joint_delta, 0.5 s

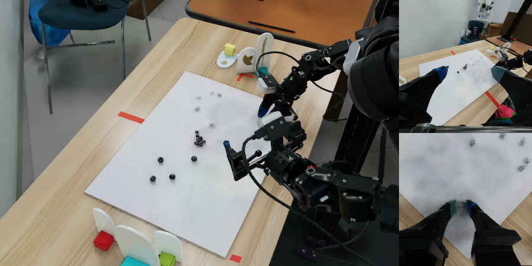R joints -6 36 -29 78 19 20 -15, 246 -144 18, 48 42 -77, 66 -75 0, 18. L joints 47 -27 -8 119 -21 -28 -7, 215 114 220, 80 -57 -20, -57 -82 8, 95. Camera 58 711 870, 28 -63 -73, -91 -40 0

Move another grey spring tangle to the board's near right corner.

R500503501512503503495502
